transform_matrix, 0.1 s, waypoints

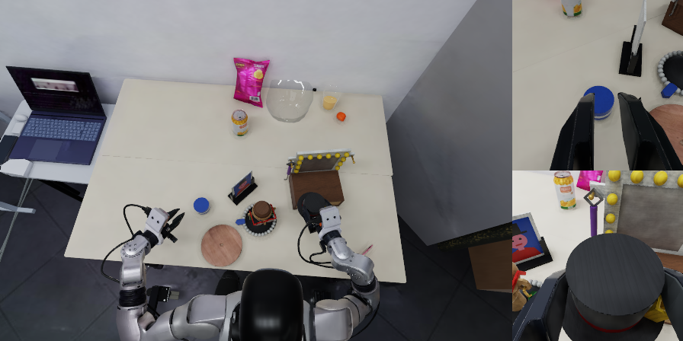R 306 -129 201, 89 33 -32, 36 -93 2, 62. L 257 284 175, 77 -48 -42, -52 -85 0, 17. Camera 56 42 1001, 40 2 -92, 7 -100 1
right matrix: 0.297 0.357 0.886 0.306 0.130 -0.934 0.333 -0.129 0.946 0.017 -0.324 0.201; gripper: 0.062
left matrix: 0.360 -0.522 0.773 0.257 -0.216 -0.853 -0.475 0.284 0.907 0.004 -0.420 0.175; gripper: 0.017

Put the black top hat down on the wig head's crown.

right matrix: 0.319 0.426 0.847 0.301 0.148 -0.905 0.400 -0.060 0.936 -0.002 -0.351 0.201; gripper: 0.022
left matrix: 0.359 -0.522 0.774 0.258 -0.222 -0.853 -0.472 0.284 0.906 -0.002 -0.422 0.174; gripper: 0.019
